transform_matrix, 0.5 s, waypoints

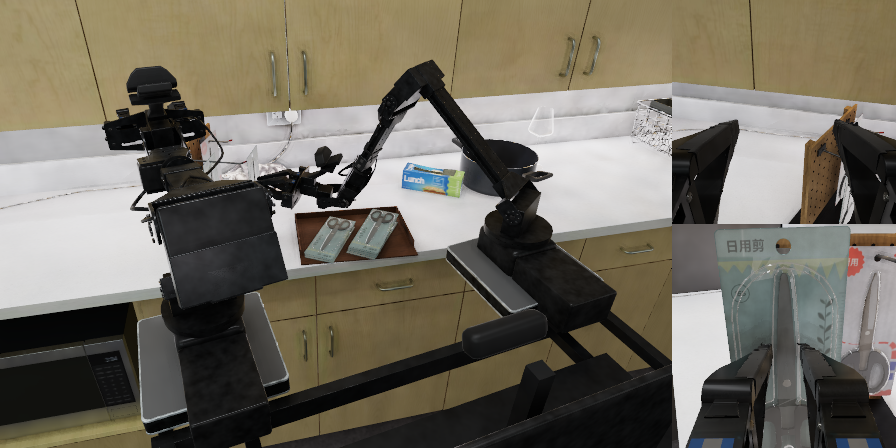R 466 89 211, 55 82 11, 83 -56 2, 19. L 294 311 466, 100 7 5, 7 -100 -1, 65. Camera -591 313 747, 79 -32 -53, -37 -93 0
right matrix: -0.082 0.828 0.555 0.466 -0.083 -0.561 0.824 0.089 0.993 0.022 0.114 0.211; gripper: 0.019
left matrix: -0.046 0.066 0.997 0.294 -0.009 -0.998 0.066 0.311 0.999 -0.006 0.047 0.466; gripper: 0.065

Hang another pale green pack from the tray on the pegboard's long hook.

right matrix: -0.068 0.828 0.556 0.469 -0.083 -0.560 0.824 0.096 0.994 0.010 0.107 0.198; gripper: 0.013
left matrix: -0.049 0.066 0.997 0.294 -0.011 -0.998 0.065 0.311 0.999 -0.008 0.049 0.466
